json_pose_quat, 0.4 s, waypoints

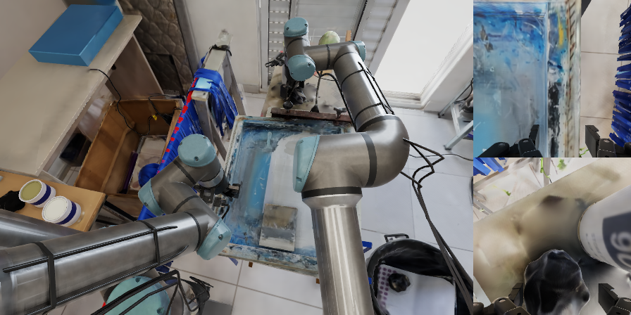R 855 71 3, 9 -5 -99, 86 -50 11, 87. L 341 236 29, 7 1 -100, -8 100 0, 57. Camera 58 16 775, 49 24 -84, 25 -96 -13
{"right": {"position": [0.855, 0.071, 0.003], "rotation": [0.044, 0.866, 0.498, 0.030], "gripper": 0.087}, "left": {"position": [0.341, 0.236, 0.029], "rotation": [0.036, -0.039, 0.999, 0.003], "gripper": 0.057}}

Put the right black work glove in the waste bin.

{"right": {"position": [0.854, 0.071, -0.005], "rotation": [0.042, 0.864, 0.502, 0.026], "gripper": 0.047}, "left": {"gripper": 0.056}}
